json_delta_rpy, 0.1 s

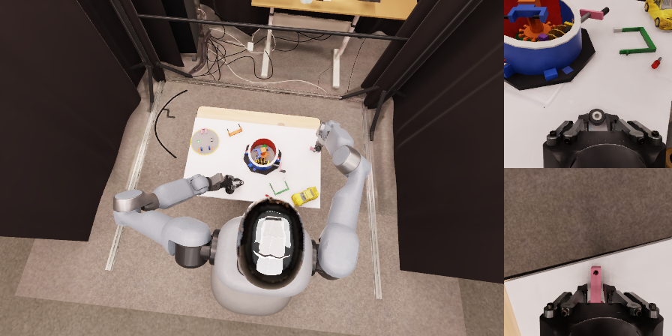R 615 -292 13, 8 3 -100, -96 26 -7, 22. L 363 126 11, 29 -64 -71, -91 -42 0, 25. Camera -1 42 1400, 31 2 -95, 10 -99 1

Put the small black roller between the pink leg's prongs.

{"right": {"grip": 0.01}, "left": {"grip": 0.14}}
